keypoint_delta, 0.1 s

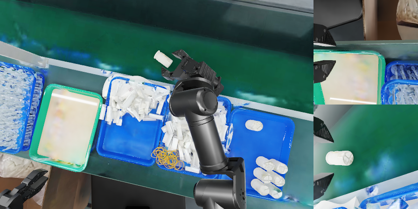R -3 828 174, -40 83 39, -60 9 -79, 62. L -488 776 -265, 20 92 35, 19 -39 90, 29. Camera 871, -7 100 1, 100 7 0

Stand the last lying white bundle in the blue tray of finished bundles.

R497524505502498504497500497 L500500500501498504499502496
